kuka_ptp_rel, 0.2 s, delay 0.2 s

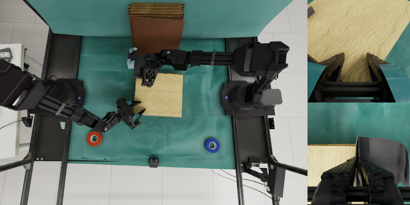R joints -14 24 -1 13 41 -17, 96 63 89, -5 47 -88, 100 -6 -8, 3. L joints -30 12 41 -88 -52 44, -56 60 83, 47 -74 -48, -84 -54 0, 37. Camera -162 16 794, 17 -2 -98, 0 -100 2

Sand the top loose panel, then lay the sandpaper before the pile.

R: PTP_REL {A1 0.05, A2 -0.07, A3 0.02, A4 -0.12, A5 -0.40, A6 -0.11}
R: GRIP(0.0)
L: GRIP(37.8)
